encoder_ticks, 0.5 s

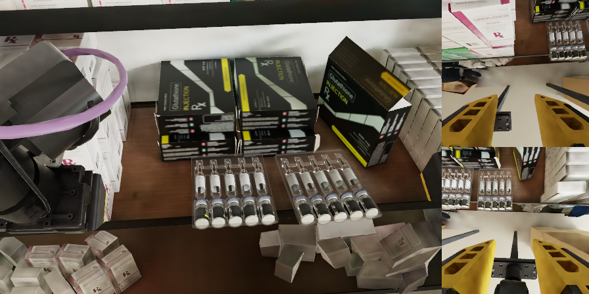R joints -3 50 57 -72 -3 -5, 184 -312 206, 42 2 -91, 5 -100 0, 51. L joints -52 66 66 -74 -20 -46, 181 168 214, 43 0 -90, -5 -100 -2, 51. Camera -86 6 569, 70 -6 -71, -8 -100 0
2014,2615,2694,1224,2019,1988,51,1459,2802,2801,1210,1823,1524,51

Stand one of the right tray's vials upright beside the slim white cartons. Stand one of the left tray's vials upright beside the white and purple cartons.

2085,2615,2598,1318,2061,2065,43,1373,2949,2812,1305,1800,1410,42
